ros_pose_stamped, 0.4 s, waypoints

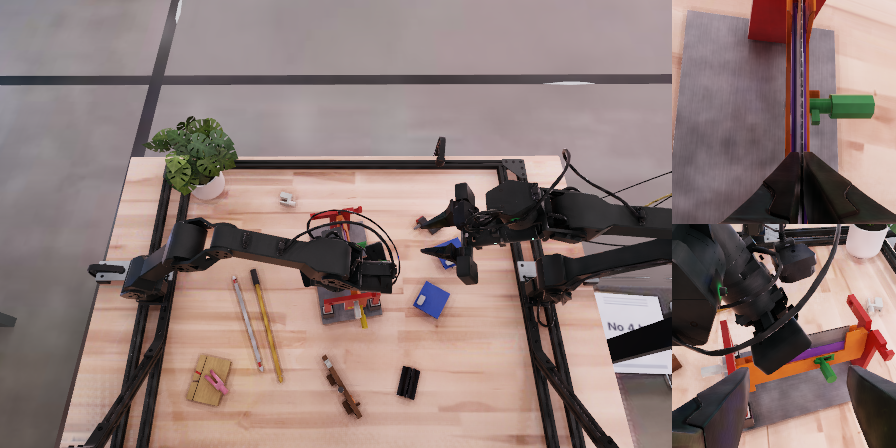R 26 -152 280, 8 84 -53, 100 -9 0, 45. L 49 -2 115, 52 -11 -85, 17 -96 23, 2. Camera -303 8 1029, 43 1 -90, 1 -100 -1
right_pose: {position: {x: 0.0262, y: -0.1521, z: 0.2800}, orientation: {x: -0.646, y: -0.589, z: -0.359, w: 0.326}}
right_gripper: {position: 0.0448}
left_pose: {position: {x: 0.0488, y: -0.0024, z: 0.1145}, orientation: {x: 0.954, y: 0.114, z: 0.262, w: 0.089}}
left_gripper: {position: 0.0017}

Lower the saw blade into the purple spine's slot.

right_gripper: {position: 0.0453}
left_pose: {position: {x: 0.0590, y: -0.0005, z: 0.1151}, orientation: {x: 0.955, y: 0.114, z: 0.261, w: 0.088}}
left_gripper: {position: 0.0000}
